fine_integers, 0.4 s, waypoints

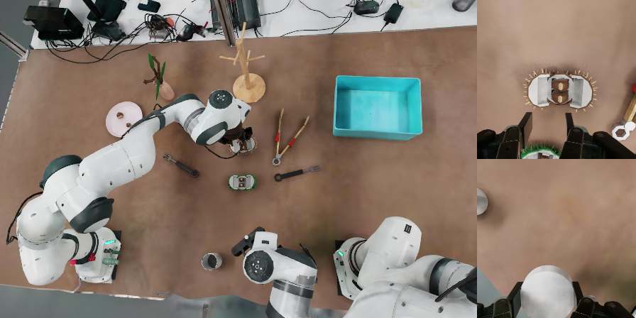R -25 -194 167, 0 0 -100, 65 -76 -1, 60. L 422 -65 123, -2 -1 -100, 21 -98 0, 42. Camera 31 -244 1247, 27 15 -95, 4 -99 -14
-2476,-19434,16738,-29425,-10877,42,6041,42191,-6453,12276,31165,3360,-362,4213

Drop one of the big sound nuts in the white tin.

-2468,-19434,16730,-29434,-10870,39,2019,42692,-7612,9597,31347,2986,18,4157
